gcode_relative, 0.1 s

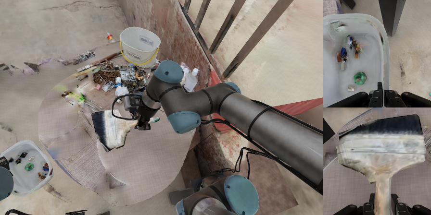R 340 -30 150, 0 30 -95, 100 0 0, 30. L 262 454 84, 8 -11 -99, -57 81 -14, 5. Camera 70 13 760, 46 -23 -86, -25 -96 12

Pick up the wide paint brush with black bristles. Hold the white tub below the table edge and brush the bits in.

T1 G91 G1 X-0.3 Y-0.1 Z-4.6 A0.0 B0.0 C0.0 S0.0
T2 G91 G1 X3.1 Y-4.3 Z-0.4 A0.0 B0.0 C0.0 S0.0
